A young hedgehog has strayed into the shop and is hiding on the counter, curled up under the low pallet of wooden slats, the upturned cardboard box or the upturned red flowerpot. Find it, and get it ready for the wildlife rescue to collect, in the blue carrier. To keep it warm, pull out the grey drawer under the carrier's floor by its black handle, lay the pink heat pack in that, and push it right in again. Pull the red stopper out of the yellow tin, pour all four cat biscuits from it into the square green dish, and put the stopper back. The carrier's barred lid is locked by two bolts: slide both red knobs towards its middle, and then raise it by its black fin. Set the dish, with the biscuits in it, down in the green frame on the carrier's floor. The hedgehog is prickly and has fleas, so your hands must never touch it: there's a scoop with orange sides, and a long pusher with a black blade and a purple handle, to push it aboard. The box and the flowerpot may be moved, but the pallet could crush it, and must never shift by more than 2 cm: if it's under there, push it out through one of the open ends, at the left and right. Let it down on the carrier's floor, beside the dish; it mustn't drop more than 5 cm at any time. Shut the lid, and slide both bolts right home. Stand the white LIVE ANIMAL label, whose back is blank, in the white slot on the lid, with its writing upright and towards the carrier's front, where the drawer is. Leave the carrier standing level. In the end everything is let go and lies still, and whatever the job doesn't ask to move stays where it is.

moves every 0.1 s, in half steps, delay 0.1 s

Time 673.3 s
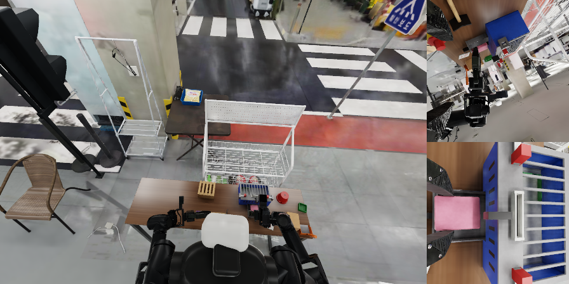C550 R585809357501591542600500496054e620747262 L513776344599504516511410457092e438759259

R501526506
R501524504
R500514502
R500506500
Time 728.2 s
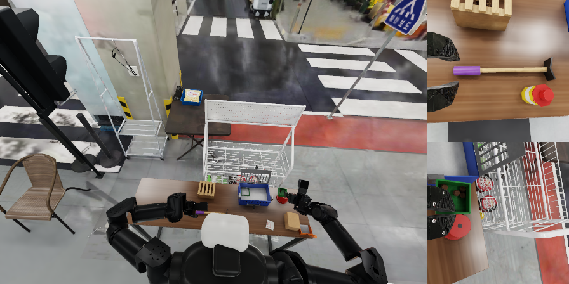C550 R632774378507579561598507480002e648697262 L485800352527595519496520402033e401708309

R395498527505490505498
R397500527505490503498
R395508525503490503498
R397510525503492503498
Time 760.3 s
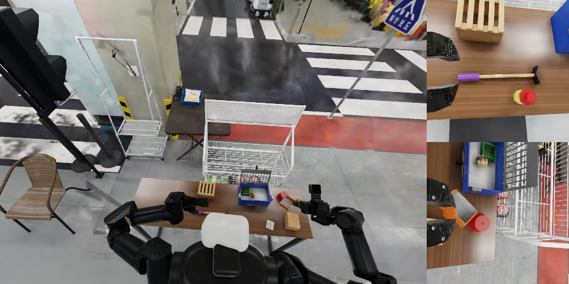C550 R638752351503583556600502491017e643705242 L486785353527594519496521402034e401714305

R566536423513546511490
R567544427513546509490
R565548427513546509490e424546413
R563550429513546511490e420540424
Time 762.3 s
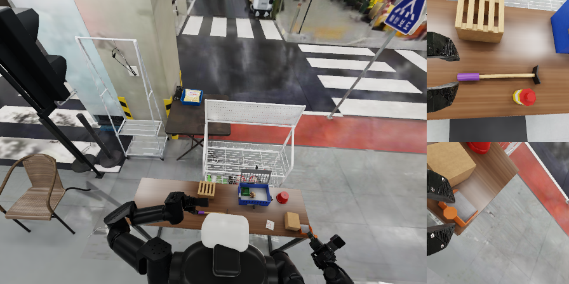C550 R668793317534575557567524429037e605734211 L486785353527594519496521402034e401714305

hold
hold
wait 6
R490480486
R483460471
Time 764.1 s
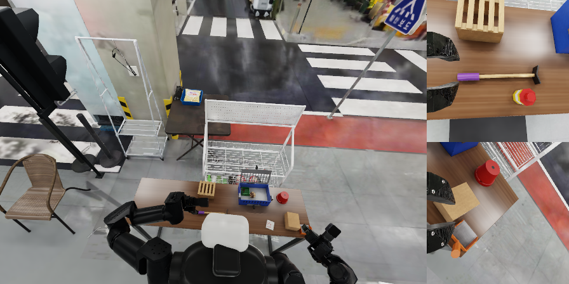C550 R650771325528576558575520437029e614723210 L486785353527594519496521402034e401714305

R436446587495480495500e590468567
R436446587495480495500
R436448585495480495500
R438448585497480495500
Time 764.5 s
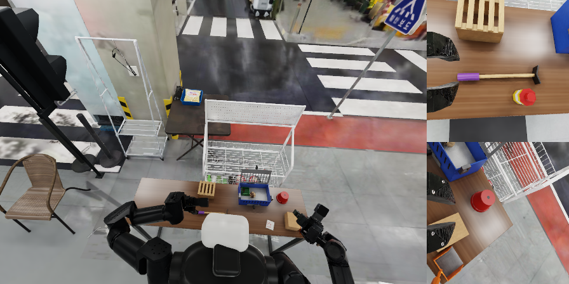C550 R637759343523578559584515448029e631717224 L486785353527594519496521402034e401714305

R436454587497480495500
R436462587495482495500
R435474590493480496500
R435482591493480496500
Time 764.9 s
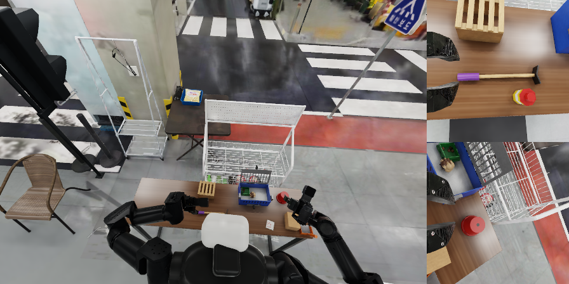C550 R624750361517579559591511460029e644705246 L486785353527594519496521402034e401714305

R436494593495480495500
R436502593494480493500
R437508591492482494500
R437508591492482494500
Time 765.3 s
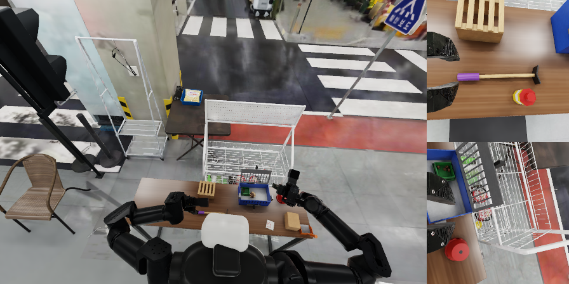C550 R609748380511580559596507473029e648686272 L486785353527594519496521402034e401714305

R439508591492480494500
R440508592495480495500
R442506592495482495500
R443506590494484493500
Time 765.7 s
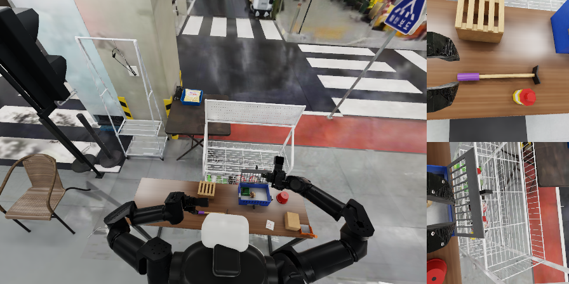C550 R594750401504583556599502490029e638670297 L486785353527594519496521402034e401714305

R457504570497488495500
R471504550497492497500
R487504524
R494500508
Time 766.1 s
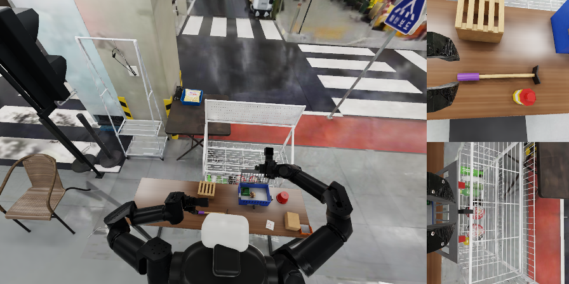C550 R587750412503584555600499496029e629666310 L486785353527594519496521402034e401714305

hold
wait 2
R499516506
R500530516
R500540525
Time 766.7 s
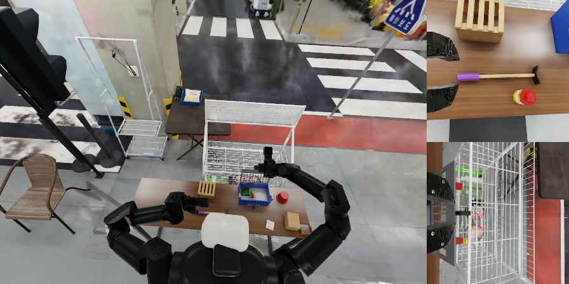C550 R587752414502584555600500496029e627666312 L486785353527594519496521402034e401714305

R502542526
R503538522
R504534518
R502520510500500500494
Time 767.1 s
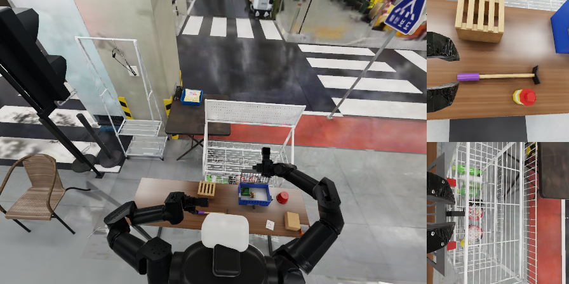C550 R587759418502584554600500496029e624669316 L486785353527594519496521402034e401714305

R503508503500500500494
R500500502500500500488
R500500502500500500488
R500502500500500500488
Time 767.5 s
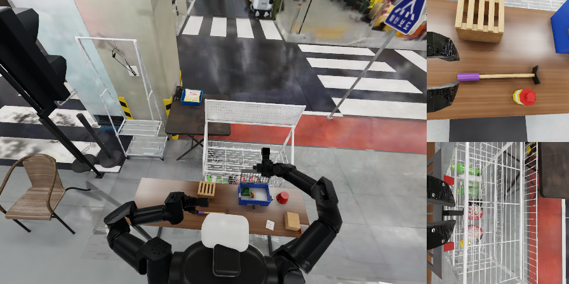C550 R587760419502584554600500496020e623670317 L486785353527594519496521402034e401714305

R498502500500498500490
R500502500500498500492
R500500500500500500493
R500500500500500500494
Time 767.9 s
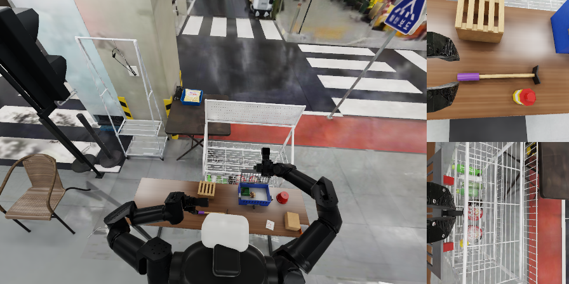C550 R587761419502584555600500497009e623670317 L486785353527594519496521402034e401714305

R500500500500500500495
R500500500500500500495
R499492478502500500504
R498486457506500501500
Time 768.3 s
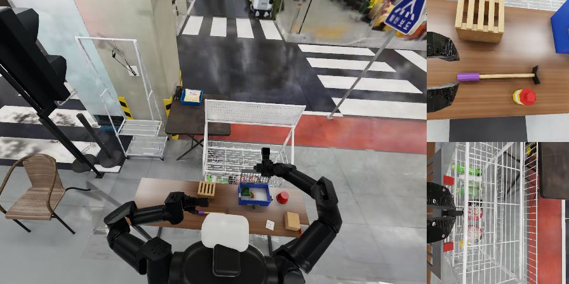C550 R587760418502584555600500496009e624670315 L486785353527594519496521402034e401714305

R496484439508500500500
R495486429510500500500
R494490442506498501500
R492500442506498501500
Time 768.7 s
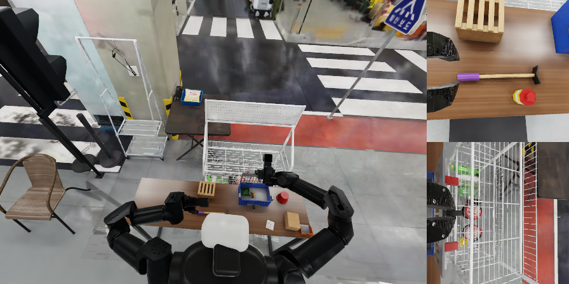C550 R587757406503580560600500496009e634672305 L486785353527594519496521402034e401714305

R492502434510498500500
R494504442508498500500
R492512442506500501500
R493518438508500500500
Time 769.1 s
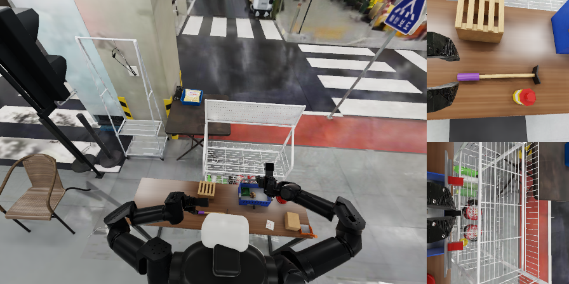C550 R587758395503576565600500496009e641677295 L486785353527594519496521402034e401714305

R493520444506498501500
R493530444506498501500
R494538440508500500500
R493538444
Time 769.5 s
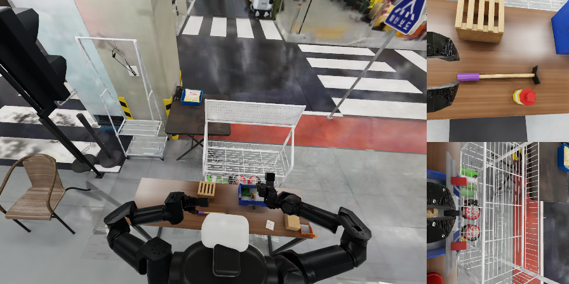C550 R586762386503571570600500496009e644682288 L486785353527594519496521402034e401714305

R494546448504498501500
R495550452508498500500
R495552452504500501500
R496558458502500501500
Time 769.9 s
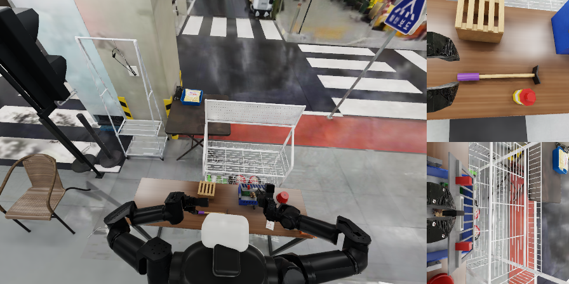C550 R586769377503567574600500496009e646688282 L486785353527594519496521402034e401714305

R496556464506500501500
R497560464504500499500
R498552474
R498542482502498500500
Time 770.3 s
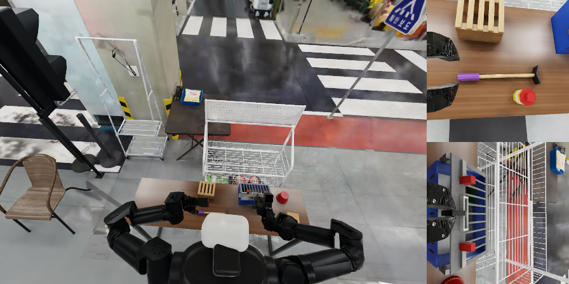C550 R585779372503563577600500496009e646692283 L486785353527594519496521402034e401714305

R499532488
R500526490
R498518492500500500500
R499516494e494504518
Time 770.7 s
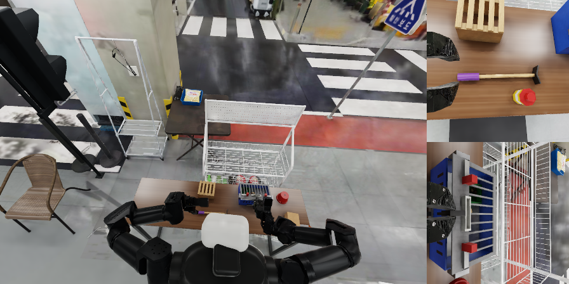C550 R585784370503562578600500496009e645694286 L486785353527594519496521402034e401714305

R499518494502500500500
R499518494
R499518494
R499516494502498500500
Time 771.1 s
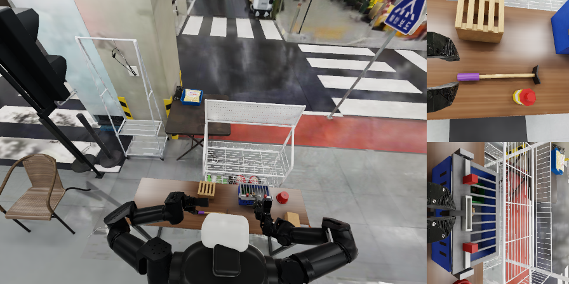C550 R585787369503561579600500496009e644695289 L486785353527594519496521402034e401714305

R499510496502498500516
R499506496500500500516
R500502498500500500513
R500500500500500500505
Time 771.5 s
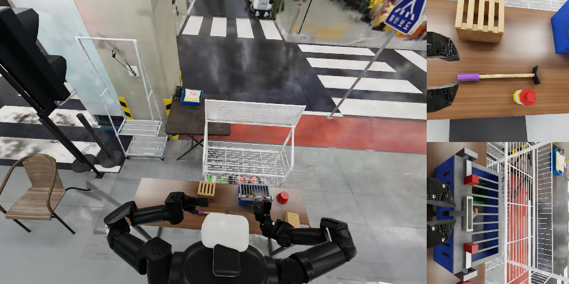C550 R585789368503560580600500496021e643696290 L486785353527594519496521402034e401714305

hold
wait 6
R501478494496500499500
R499458488490502500500
R467458508490502502500
